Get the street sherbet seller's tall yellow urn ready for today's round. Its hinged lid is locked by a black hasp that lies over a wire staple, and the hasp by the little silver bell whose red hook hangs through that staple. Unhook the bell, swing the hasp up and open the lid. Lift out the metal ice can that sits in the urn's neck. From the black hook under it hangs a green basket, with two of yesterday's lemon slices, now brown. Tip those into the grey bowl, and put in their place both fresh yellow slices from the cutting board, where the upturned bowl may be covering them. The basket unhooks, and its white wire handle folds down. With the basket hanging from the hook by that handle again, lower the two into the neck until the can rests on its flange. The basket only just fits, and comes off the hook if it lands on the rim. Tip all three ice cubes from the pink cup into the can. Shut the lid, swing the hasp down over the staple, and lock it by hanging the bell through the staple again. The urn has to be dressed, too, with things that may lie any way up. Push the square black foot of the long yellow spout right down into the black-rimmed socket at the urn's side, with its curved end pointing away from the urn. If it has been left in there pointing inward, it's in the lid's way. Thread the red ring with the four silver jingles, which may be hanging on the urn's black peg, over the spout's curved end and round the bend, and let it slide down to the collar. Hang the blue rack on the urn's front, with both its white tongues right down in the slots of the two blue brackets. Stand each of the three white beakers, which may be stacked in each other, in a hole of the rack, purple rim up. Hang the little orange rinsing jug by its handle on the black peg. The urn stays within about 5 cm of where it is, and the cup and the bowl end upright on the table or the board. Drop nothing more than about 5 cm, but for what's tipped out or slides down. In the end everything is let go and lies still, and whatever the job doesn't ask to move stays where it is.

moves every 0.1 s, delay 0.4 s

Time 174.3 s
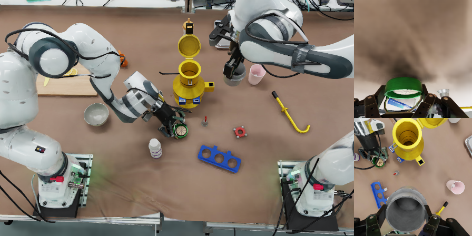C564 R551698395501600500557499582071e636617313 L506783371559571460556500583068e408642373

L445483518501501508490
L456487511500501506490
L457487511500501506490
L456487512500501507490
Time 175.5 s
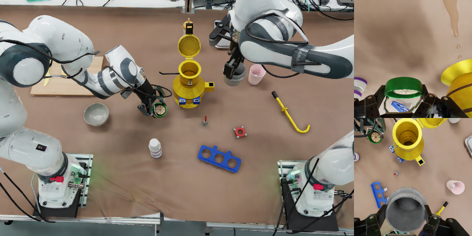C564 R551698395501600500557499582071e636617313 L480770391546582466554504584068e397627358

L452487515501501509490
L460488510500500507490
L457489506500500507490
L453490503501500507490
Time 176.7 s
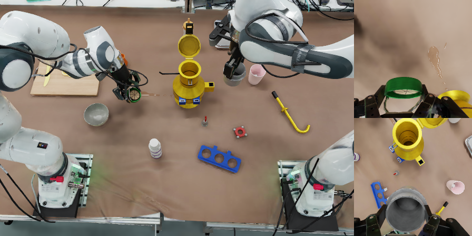C564 R551698395501600500557499582071e636617313 L450765406532591472553508585068e389622350

L444494480501500509490
L453494482500500507490
L452494481501500508490
L450494481501500508490
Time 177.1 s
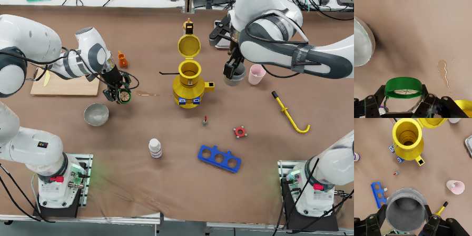C564 R551698395501600500557499582071e636617313 L439764404526593474552510585068e387620344

L444494480501500509490
L453495482501499507490
L452494481501499508490
L450494480501499508490
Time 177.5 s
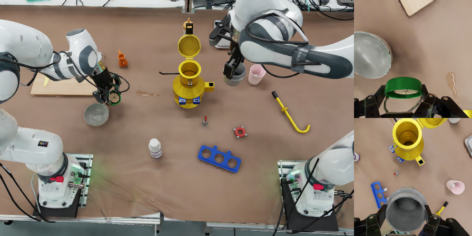C564 R551698395501600500557499582071e636617313 L427764402520595475551511585068e385618338

L447494480501500509490
L454494482501500507490
L458495483501499507490
L463495484501500506490
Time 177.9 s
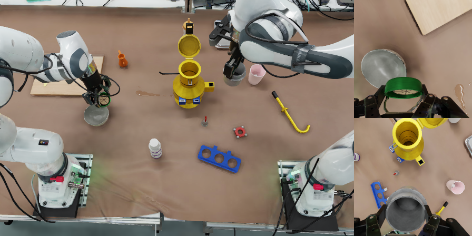C564 R551698395501600500557499582071e636617313 L415764400515596477550513586068e383617332

L465496484501500506490
L468496486501500506490
L471496487500500505490
L474496488500500505490
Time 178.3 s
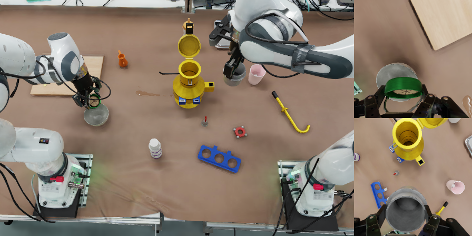C564 R551698395501600500557499582071e636617313 L405763397509597479549514586068e382617327

L477496489500500504490
L478496488500500504490
L478496488500500504490
L478496488500500504490
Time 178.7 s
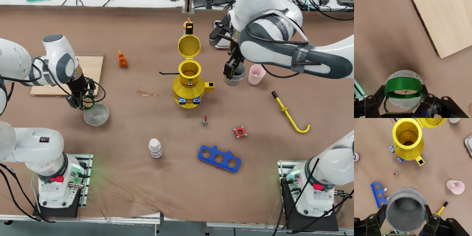C564 R551698395501600500557499582071e636617313 L399763396506598480548515586068e381617323

L480497489500500504490
L483497490500500503490
L486497491500500503490
L487497491
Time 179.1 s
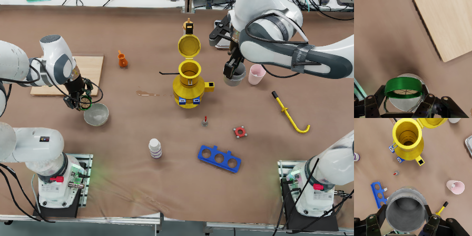C564 R551698395501600500557499582071e636617313 L396763395505598480548515586068e381617322

L487497492
L487497492
L487497492
L487497492
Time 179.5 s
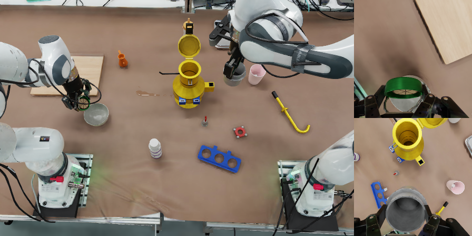C564 R551698395501600500557499582071e636617313 L394763395504598481548515587068e381617321

L487497492
L489497492
L493497494
L497498496
L500499498
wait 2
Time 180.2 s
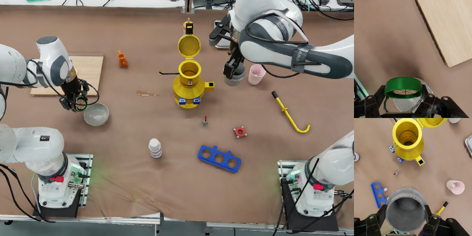C564 R551698395501600500557499582071e636617313 L391762394502598481547516587068e381617319

hold
hold
hold
hold
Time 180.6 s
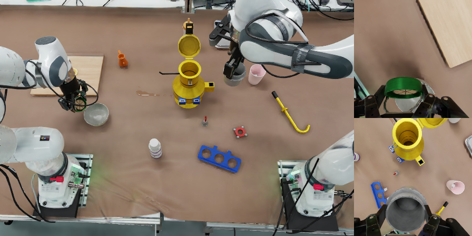C564 R551698395501600500557499582071e636617313 L391762393502598481547516587068e382617317

hold
hold
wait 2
L501500500501500506490
L503500500503501513490
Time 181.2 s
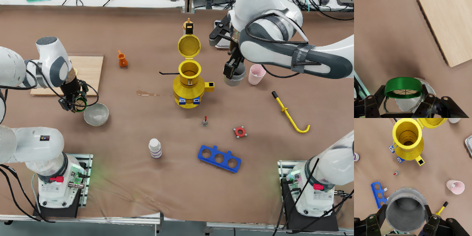C564 R551698395501600500557499582071e636617313 L391762393502598481547516587068e382617317

L506499500505501518490
L508498500507501520490
L507497501508501520490
L505497501509501520490
L504498501508501520490
L504498500507501520490
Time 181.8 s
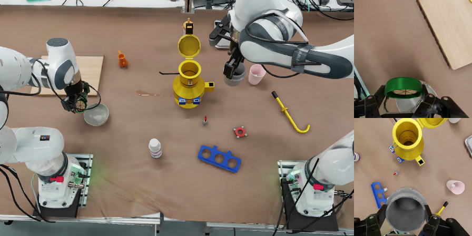C564 R551698395501600500557499582071e636617313 L391762392488598482545521587068e384617316

L505498500506501520490
L508498502506501520490
L511499503505501519490
L516503502504501518490
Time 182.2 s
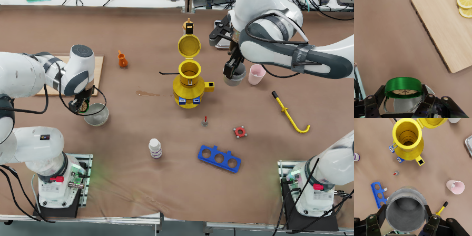C564 R551698395501600500557499582071e636617313 L393762391466594491541523588068e389618314

L519507501502500517490
L522510499501500516490
L525512498500499515490
L526515497500498514490
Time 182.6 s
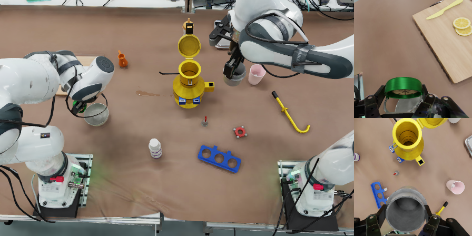C564 R551698395501600500557499582071e636617313 L391759391443582501535524590068e393619314

L527516495499497513490
L527519493498497513490
L526520491498497514490
L525521490498498516490e515544593
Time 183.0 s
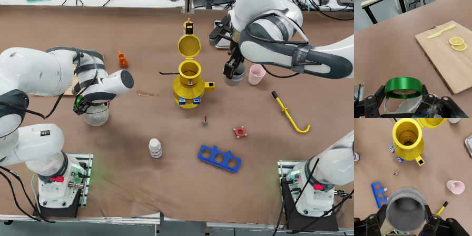C564 R551698395501600500557499582071e636617313 L392757392425565509531523592068e394619327

L523520489498498518490e530547577
L520518489499499519490
L518516491500499521490
L516515491500499521490
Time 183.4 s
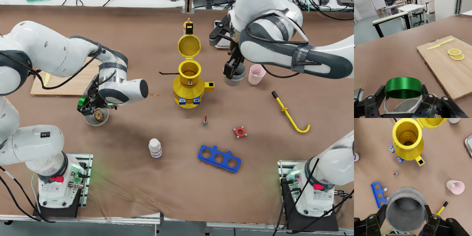C564 R551698395501600500557499582071e636617313 L395756393414550511525521594068e391623352

L514515492501499522490
L513514489502498522490e578542494
L511512487501498516490
L509511487499498510490
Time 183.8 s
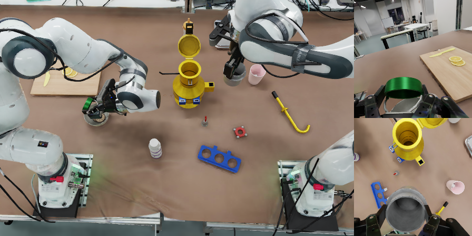C564 R551698395501600500557499582071e636617313 L399757392406532512520521596068e401634367

L504511487498497505490
L499510487497495503490
L496510487496494502490
L496511487496494502490
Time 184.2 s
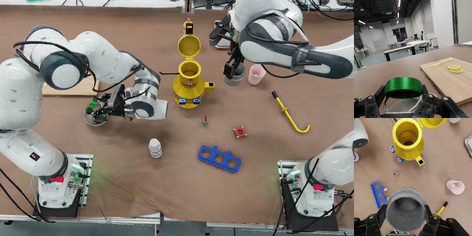C564 R551698395501600500557499582071e636617313 L402758392402513516518520596068e417642367

L497511486496495501490
L497511485496495501490
L498512485496495501490
L498512485496496501490
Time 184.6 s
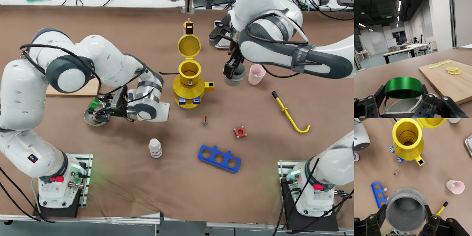C564 R551698395501600500557499582071e636617313 L403758393402511516518519597068e420643366

L498512485496496501490
L498512485496496501490
L498512485496496501490
L498512485496496501490
L498511488496497501490
L499509493497498501490
L501507497
L502504499
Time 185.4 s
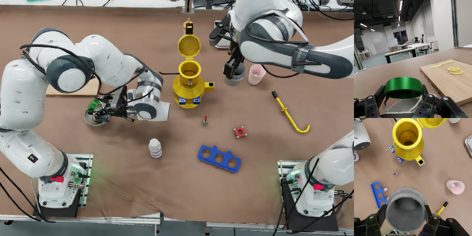C564 R551698395501600500557499582071e636617313 L403758392402511514516520597068e420644366

L502502499
L502501499
L501501499
hold
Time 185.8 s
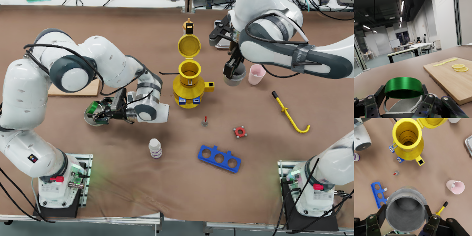C564 R551698395501600500557499582071e636617313 L402760389401510512514522597068e421645367

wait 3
L499498500497500492490
L497494501495500484490
L493489502493500477490
L487482502492501473490e447436448
L482478502492501471490e440433438
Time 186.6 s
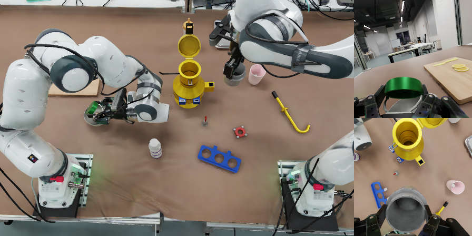C564 R551698395501600500557499582071e636617313 L402761389401510511513522597068e421645367

L480478501493502471490
L479481499493502471490
L479485498493502472490
L478489498493502472490
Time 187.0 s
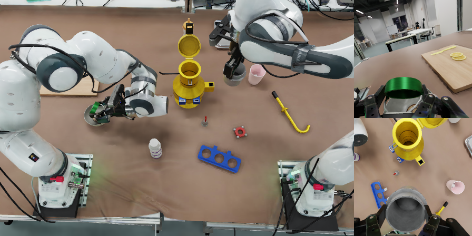C564 R551698395501600500557499582071e636617313 L404763390405530508516526595068e414637362

L479491499494503473490
L480493499494503473490
L482493498494503473490
L485493498494503473490
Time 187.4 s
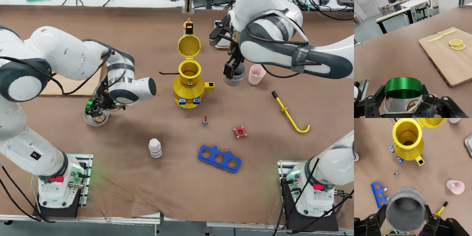C564 R551698395501600500557499582071e636617313 L401760391417556504523528593068e399623347

L487493498495503473490
L493495498496503473490
L499496497496503473490
L514499494496503476490
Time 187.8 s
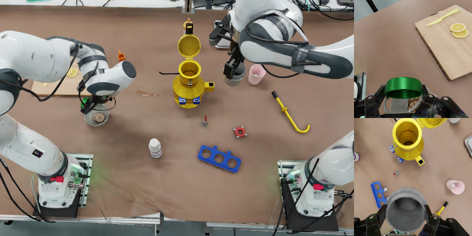C564 R551698395501600500557499582071e636617313 L398759392436577498531528591068e387618333

L527501492497503479490
L539503490498503482490
L531503492499504488490
L532503491499504489490
